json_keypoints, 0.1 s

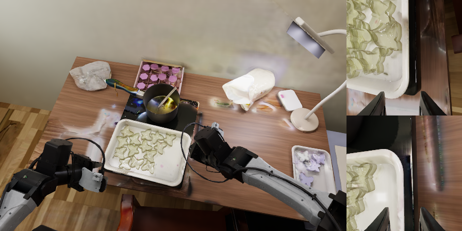R 329 -49 126, 47 36 -81, -17 -86 -48, 31. L 234 276 135, 38 -46 -80, -85 17 -50, 33. Camera 16 32 913, 50 1 -87, 5 -100 2
{"right": {"points": [272.3, -92.4, 222.5, 333.1, -27.6, 138.1, 324.3, -70.9, 113.6]}, "left": {"points": [188.4, 332.0, 231.1, 211.4, 280.7, 121.8, 256.7, 271.8, 148.4]}}

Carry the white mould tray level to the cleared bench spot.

{"right": {"points": [277.1, -87.3, 222.5, 341.3, -23.4, 139.7, 332.2, -67.4, 114.7]}, "left": {"points": [188.5, 329.5, 224.9, 211.6, 277.5, 116.1, 256.0, 269.1, 142.0]}}
